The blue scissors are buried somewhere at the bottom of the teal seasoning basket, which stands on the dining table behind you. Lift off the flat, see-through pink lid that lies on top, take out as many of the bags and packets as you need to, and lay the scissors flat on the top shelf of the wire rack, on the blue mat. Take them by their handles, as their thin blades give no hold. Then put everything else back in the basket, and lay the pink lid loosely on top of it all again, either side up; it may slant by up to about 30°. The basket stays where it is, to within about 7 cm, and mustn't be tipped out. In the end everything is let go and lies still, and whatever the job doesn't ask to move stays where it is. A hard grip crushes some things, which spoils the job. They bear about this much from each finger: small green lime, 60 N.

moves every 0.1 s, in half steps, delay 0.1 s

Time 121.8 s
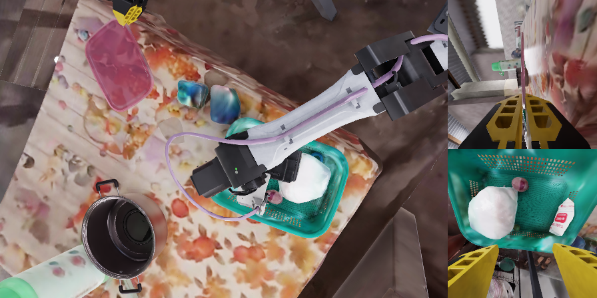C612 R457702219493599487402495517081 L354710297456506410504600505002

R591496434505528490500
R580500442503526492500
R557498462502522496500
R544496477503518497500
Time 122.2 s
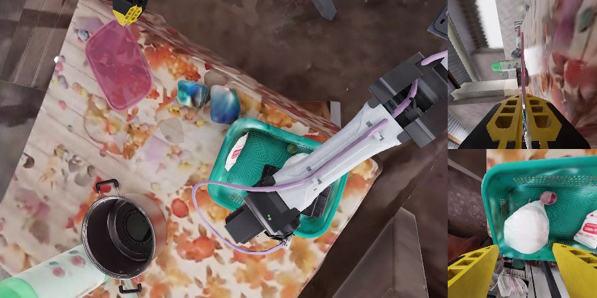C612 R472703204498600490403500525081 L354710297456506410504600505002

R524496494501514499500
R513492502500512500500
R508492506500508500500
R507490507501506501500
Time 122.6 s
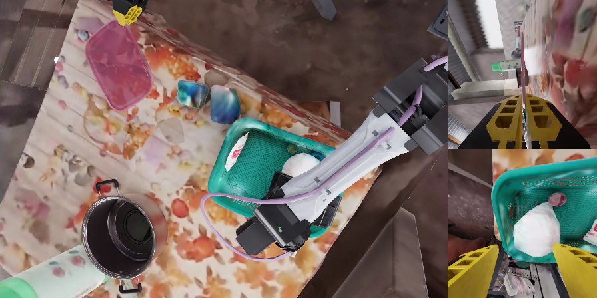C612 R474704203499600491404501529081 L354710297456506410504600505002

R507490507
R505488506
R505488503
R503484500
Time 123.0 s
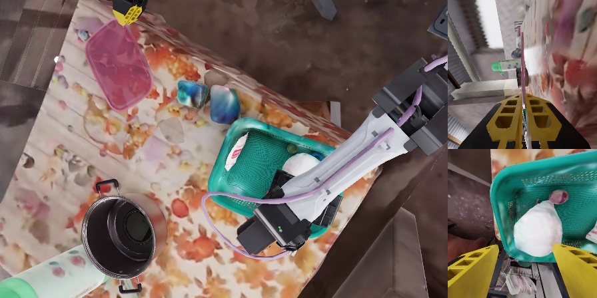C612 R475705203499600492405502531081 L354710297456506410504600505002

R503484500
R503488500
R501494499
hold
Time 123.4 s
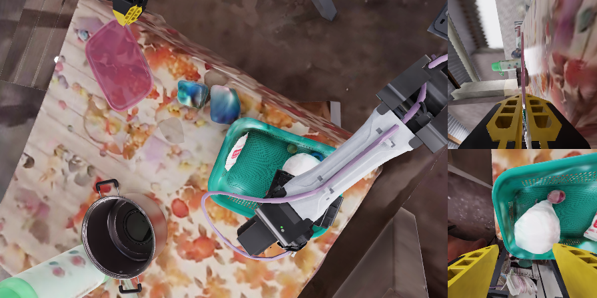C612 R475703204498600491405501531081 L354710297456506410504600505002

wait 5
R509506498
R517508495503500503500
R541516492505498509507
R557514489503498516507
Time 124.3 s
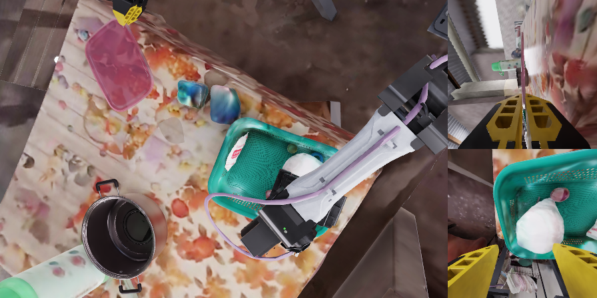C612 R478705204499600494405501531083 L354710297456506410504600505002

R569512490502500523508
R567512488497502530505
R550522490496504528505
R533532492494506527500
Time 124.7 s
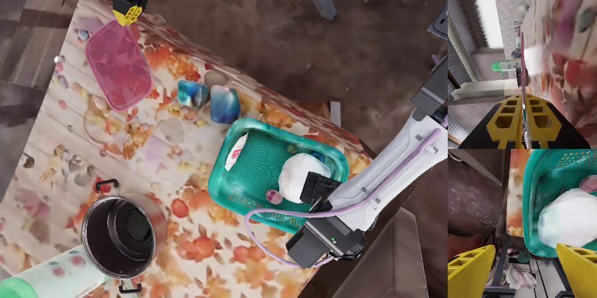C612 R493709205493600499404493526092 L354710297456506410504600505002

R506540486492506521500
R492544485492508518500
R485538481491506514500
R484536479491504511500
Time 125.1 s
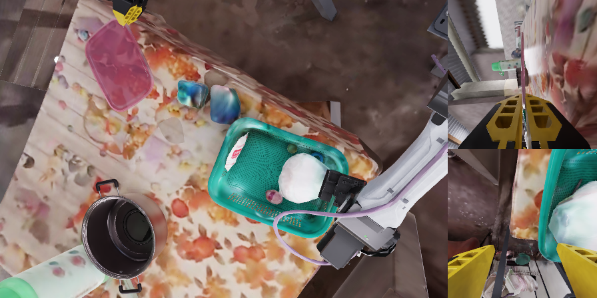C612 R498716205486599500405487527094 L354710297456506410504600505002

R487538482494504508500
R488542484497502508500
R485546489498502507500
R483550493503502506500
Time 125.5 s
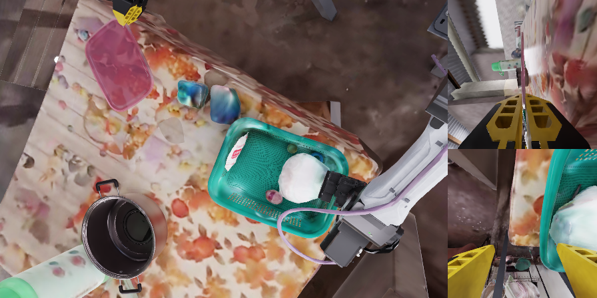C612 R497720203482598496405484528094 L354710297456506410504600505002

R473546497503502506500
R465538499503502506500
R455530503502502509500
R446528506504502510500
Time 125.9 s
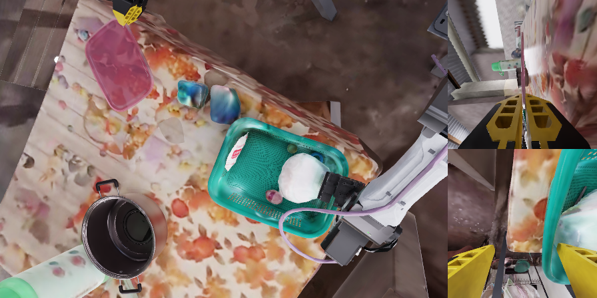C612 R496723202480598496406482528094 L354710297456506410504600505002

R432526508504502510500
R422524508504502510500
R415520507504502513500
R413516505502502514500
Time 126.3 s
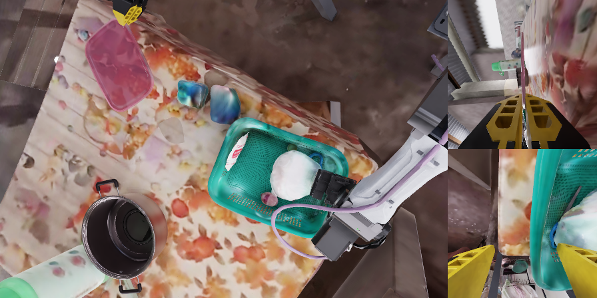C612 R490725203478598498406480529094 L354710297456506410504600505002

R412514504503500516500
R409514506503500516500
R412514506503502516500
R419516508504502513500
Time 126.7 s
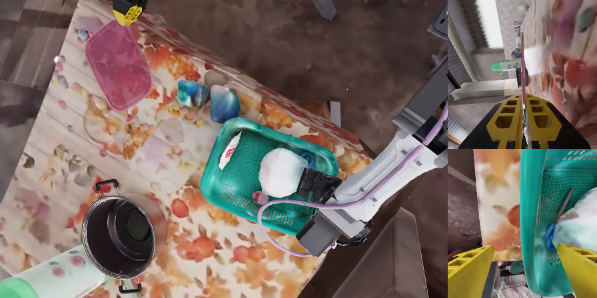C612 R482725204475597499407476529094 L354710297456506410504600505002

R436514506502500511500
R449512506502500509500
R467504505501500507500
R477496504500500503500
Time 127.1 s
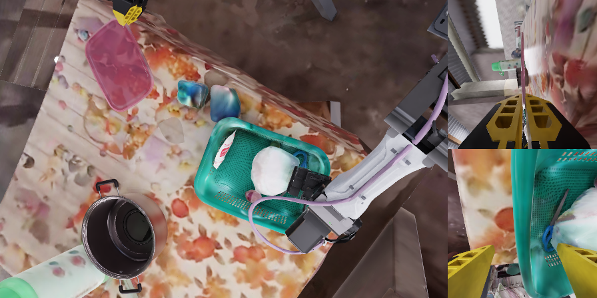C612 R478725204473596500408474528094 L354710297456506410504600505002

R487472506499500499500
R497450508497500494500
R504422513495500491500
R511398515492500488500
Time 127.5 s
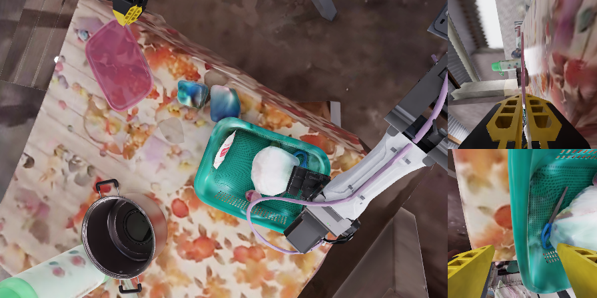C612 R478723205475597501407475528094 L354710297456506410504600505002

R506394524491502484500
R500402533493502480500
R493434546496504471500
R491458553498506467500
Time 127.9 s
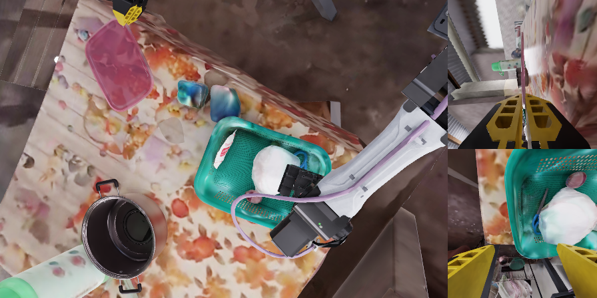C612 R478708207480598497407482531094 L354710297456506410504600505002

R496480547497504470500
R499496535499502474500
R506510519501498480500
R505512506501498486500
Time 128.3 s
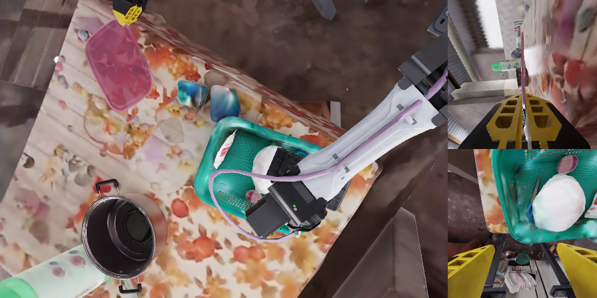C612 R476702215490599496407492535094 L354710297456506410504600505002

R501514499499498490500
R497514497499498493500
R495512497499498493500
R495512497499498493500
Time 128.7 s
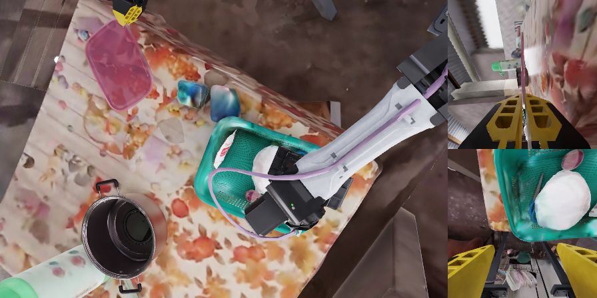C612 R477702215492600496406494535094 L354710297456506410504600505002

R496512498
R497508503
hold
hold
